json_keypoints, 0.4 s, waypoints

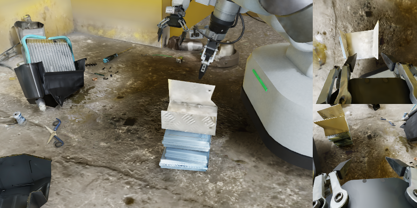R 340 -292 250, 29 54 -79, 88 -47 0, 100. L 256 69 286, 21 -14 -97, -32 -95 7, 72. Camera 424 926 691, -2 -85 -52, -100 3 0
{"right": {"points": [305.6, -356.6, 345.1, 287.1, -263.9, 249.8, 393.3, -320.2, 250.2]}, "left": {"points": [230.5, 86.0, 402.4, 241.6, 25.8, 289.4, 270.9, 112.9, 283.4]}}

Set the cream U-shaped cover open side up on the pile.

{"right": {"points": [305.7, -356.6, 344.9, 286.7, -263.6, 249.8, 393.5, -320.3, 249.9]}, "left": {"points": [225.2, 150.2, 455.6, 233.7, 76.0, 343.9, 272.0, 190.4, 336.3]}}
